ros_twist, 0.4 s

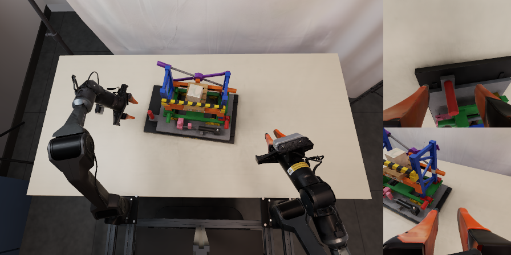R 218 -229 290, 83 23 -50, 29 -96 4, 26. L 388 276 98, 9 -43 -90, 98 -15 16, 54. Camera 2 -3 980, 33 3 -94, 2 -100 -3

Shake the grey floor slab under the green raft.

right_twist: {linear: {x: 0.000, y: 0.000, z: 0.000}, angular: {x: 0.00, y: 0.00, z: 0.00}}
right_gripper: {position: 0.026}
left_twist: {linear: {x: -0.092, y: -0.042, z: 0.112}, angular: {x: 0.45, y: -0.59, z: -0.72}}
left_gripper: {position: 0.060}
